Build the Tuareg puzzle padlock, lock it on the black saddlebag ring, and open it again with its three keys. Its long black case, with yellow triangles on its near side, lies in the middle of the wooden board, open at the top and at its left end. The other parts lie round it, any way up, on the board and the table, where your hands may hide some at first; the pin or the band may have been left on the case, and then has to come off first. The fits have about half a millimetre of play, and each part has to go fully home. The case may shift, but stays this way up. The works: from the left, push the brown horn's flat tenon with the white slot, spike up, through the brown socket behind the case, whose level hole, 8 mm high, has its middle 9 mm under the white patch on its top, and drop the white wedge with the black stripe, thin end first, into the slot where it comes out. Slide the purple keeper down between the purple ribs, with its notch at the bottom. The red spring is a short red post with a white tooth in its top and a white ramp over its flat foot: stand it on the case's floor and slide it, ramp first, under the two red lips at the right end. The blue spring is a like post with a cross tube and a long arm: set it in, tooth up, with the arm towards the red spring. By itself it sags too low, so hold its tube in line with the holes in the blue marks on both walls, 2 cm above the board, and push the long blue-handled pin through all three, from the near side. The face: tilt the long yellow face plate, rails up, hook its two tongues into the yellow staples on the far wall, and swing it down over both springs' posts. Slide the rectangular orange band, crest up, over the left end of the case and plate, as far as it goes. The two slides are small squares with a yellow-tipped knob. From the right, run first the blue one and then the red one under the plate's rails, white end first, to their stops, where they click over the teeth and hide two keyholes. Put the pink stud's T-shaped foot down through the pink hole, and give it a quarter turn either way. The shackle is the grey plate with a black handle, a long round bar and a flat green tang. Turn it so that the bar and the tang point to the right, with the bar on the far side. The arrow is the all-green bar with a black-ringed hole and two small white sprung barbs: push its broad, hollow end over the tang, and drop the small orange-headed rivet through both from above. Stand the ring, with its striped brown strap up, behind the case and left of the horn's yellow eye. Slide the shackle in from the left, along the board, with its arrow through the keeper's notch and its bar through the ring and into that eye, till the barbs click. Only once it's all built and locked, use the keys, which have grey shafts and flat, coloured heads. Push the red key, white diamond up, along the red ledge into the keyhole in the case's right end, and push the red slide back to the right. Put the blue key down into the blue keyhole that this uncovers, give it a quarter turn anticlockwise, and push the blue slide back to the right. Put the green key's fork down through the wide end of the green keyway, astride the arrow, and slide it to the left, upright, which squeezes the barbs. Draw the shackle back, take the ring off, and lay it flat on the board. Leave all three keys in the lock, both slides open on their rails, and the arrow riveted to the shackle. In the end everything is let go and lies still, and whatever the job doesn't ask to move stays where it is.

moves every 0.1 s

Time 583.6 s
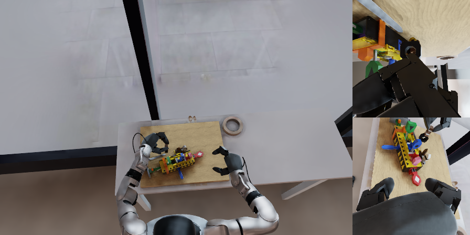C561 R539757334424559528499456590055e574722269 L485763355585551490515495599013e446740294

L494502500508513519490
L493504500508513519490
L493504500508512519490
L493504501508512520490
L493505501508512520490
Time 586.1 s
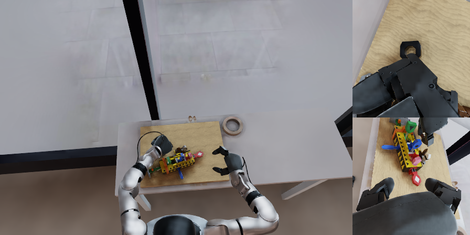C561 R539757334424559528499456590055e574722269 L475781357475596511585517550013e451732299

L494511501501499503490
L494510501
L494509501
L494510500
L494507500
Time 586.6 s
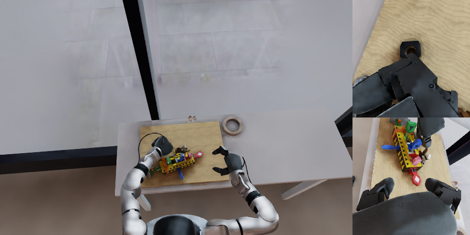C561 R539757334424559528499456590055e574722269 L475784357474596511585517550013e453734299

L494505501
L494503500
L494503500
L495503500
L495504500
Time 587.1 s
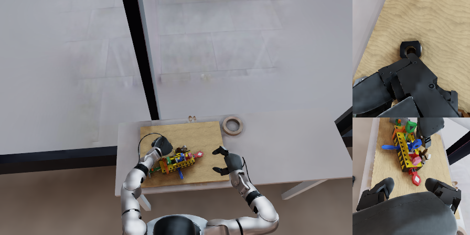C561 R539757334424559528499456590055e574722269 L475784357474596511585517550013e453734299

L496503500
L497502500
L498502499
hold
hold
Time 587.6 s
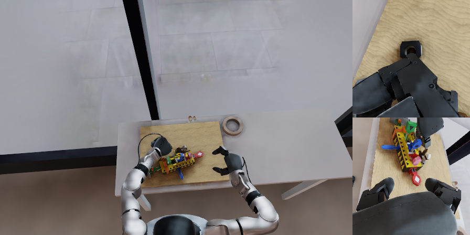C561 R539757334424559528499456590055e574722269 L474785357473596511584518551013e453734299

L499500500500500501518
L499500500500500501518
L500500500500500500514
L501499500500501499509
L501499501500501499507
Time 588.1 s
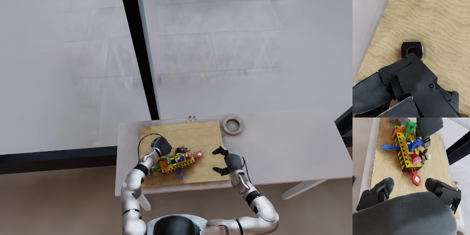C561 R539757334424559528499456590055e574722269 L473785357472595511584519551020e453734299

L502499500500501499506
L501499501500500500505
L501498501500500500505
L500499501500499500505
L501498501500500500505
L500498501501500500505
